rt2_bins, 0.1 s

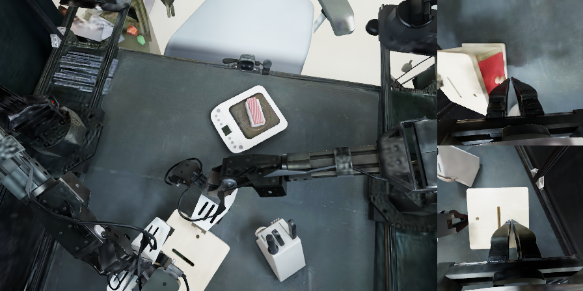R 269 -96 121, 21 46 -86, 91 -42 0, 0. L 154 -26 52, 33 -14 -93, -85 38 -36, 0. Camera 178 -6 745, -29 -4 -96, -16 99 0

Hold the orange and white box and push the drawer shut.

0 128 128 128 128 128 128 255 128 128 128 128 128 128 255
